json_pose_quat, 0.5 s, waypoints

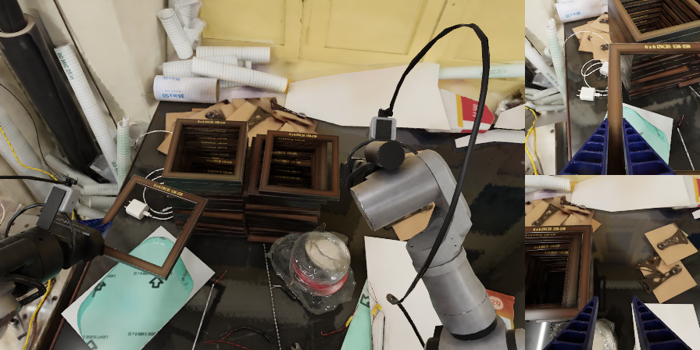R 600 -246 300, 70 -7 -71, -10 -100 0, 40. L 496 280 256, 75 -27 -60, -34 -94 0, 17. Camera 117 -40 957, 58 1 -81, 2 -100 0
{"right": {"position": [0.600, -0.246, 0.300], "rotation": [0.020, 0.923, -0.046, 0.381], "gripper": 0.040}, "left": {"position": [0.496, 0.280, 0.256], "rotation": [0.077, 0.882, -0.156, 0.438], "gripper": 0.017}}

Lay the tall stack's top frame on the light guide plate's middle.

{"left": {"position": [0.450, 0.340, 0.101], "rotation": [0.098, 0.876, -0.199, 0.429], "gripper": 0.003}}
